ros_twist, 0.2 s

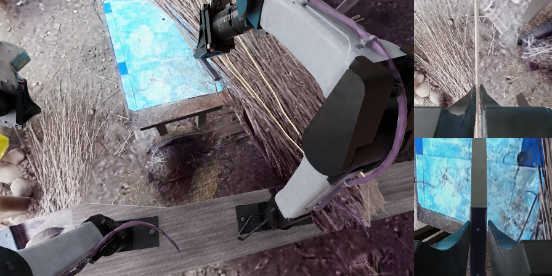R 437 -50 108, 41 53 -75, 30 -85 -43, 21. L 317 359 94, 62 -14 -77, -40 -90 -16, 3. Camera 63 6 532, 30 -10 -95, -12 -99 6

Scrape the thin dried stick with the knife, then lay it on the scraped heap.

right_twist: {linear: {x: -0.040, y: 0.103, z: 0.064}, angular: {x: 0.36, y: 0.27, z: -0.15}}
right_gripper: {position: 0.000}
left_twist: {linear: {x: 0.006, y: -0.006, z: 0.009}, angular: {x: 0.30, y: -0.16, z: -0.18}}
left_gripper: {position: 0.000}
